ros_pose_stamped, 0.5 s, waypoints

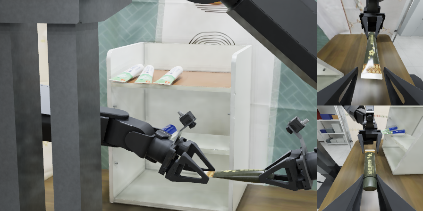R 337 -256 162, 1 95 -32, 100 -1 0, 28. L 339 -128 152, 1 -91 -42, -100 -1 0, 60. Camera -768 -379 532, 93 30 -20, 31 -95 0
right_pose: {position: {x: 0.3374, y: -0.2556, z: 0.1623}, orientation: {x: -0.577, y: -0.570, z: -0.416, w: 0.411}}
right_gripper: {position: 0.0284}
left_pose: {position: {x: 0.3394, y: -0.1275, z: 0.1524}, orientation: {x: 0.599, y: -0.592, z: 0.383, w: 0.379}}
left_gripper: {position: 0.0598}

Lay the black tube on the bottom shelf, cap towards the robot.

right_pose: {position: {x: 0.3390, y: -0.2577, z: 0.1595}, orientation: {x: -0.585, y: -0.563, z: -0.420, w: 0.406}}
right_gripper: {position: 0.0000}
left_pose: {position: {x: 0.3422, y: -0.1016, z: 0.1553}, orientation: {x: 0.627, y: -0.568, z: 0.398, w: 0.355}}
left_gripper: {position: 0.0607}
